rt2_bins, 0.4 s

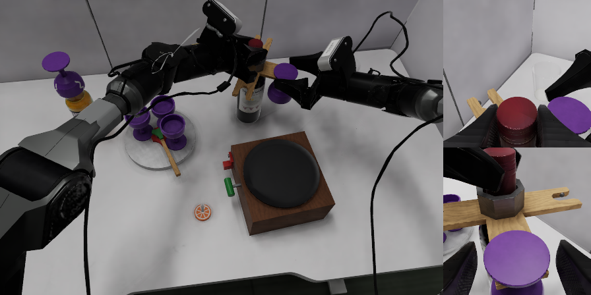R 484 -185 180, 58 76 -28, 80 -61 0, 62. L 515 -117 224, 47 -81 -34, -87 -50 0, 30. Camera 17 1 694, 51 -5 -86, -10 -99 0

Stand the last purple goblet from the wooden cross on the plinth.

0 128 128 128 129 128 128 153 128 128 128 128 128 129 198
